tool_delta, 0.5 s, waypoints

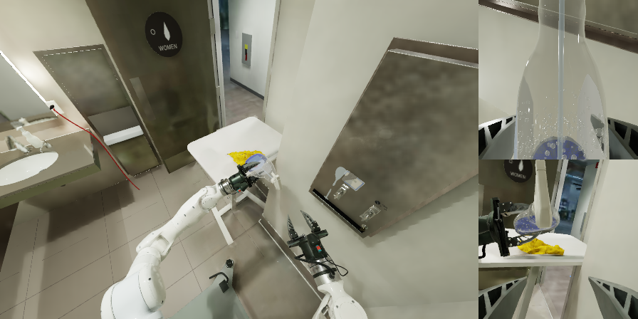R 230 629 286, -22 3 97, 95 -20 23, 56. L 108 620 538, 87 -34 35, 42 89 -17, 56. Camera 780, 0 72 69, 100 -1 0

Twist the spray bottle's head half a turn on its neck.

R519499517508499499499 L518513521494511518459
